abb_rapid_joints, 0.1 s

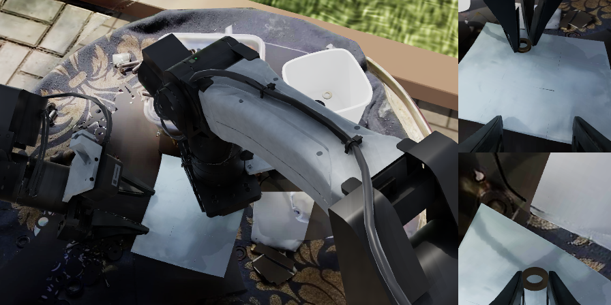R joints 41 136 114 -69 1 105, 347 -9 20, 1 -2 -100, -90 -44 0, 19. L joints -12 118 54 -2 62 64, 330 90 15, 1 -90 -43, -100 -1 -1, 49. Camera 14 -54 699, 51 5 -86, 8 -100 -1
T_ROB_R: MoveAbsJ [41.0,136.0,114.2,-68.5,0.8,105.2], vmax, fine, tool0;
T_ROB_R: g_MoveTo 18.6;
T_ROB_L: MoveAbsJ [-11.8,117.7,54.0,-2.2,61.9,63.7], vmax, fine, tool0;
T_ROB_L: g_MoveTo 49.2;

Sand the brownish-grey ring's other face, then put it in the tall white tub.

T_ROB_R: MoveAbsJ [44.5,136.5,113.0,-67.7,-0.8,105.1], vmax, fine, tool0;
T_ROB_R: g_MoveTo 12.9;
T_ROB_L: MoveAbsJ [-12.9,120.0,53.5,-3.2,56.6,65.7], vmax, fine, tool0;
T_ROB_L: g_MoveTo 49.7;
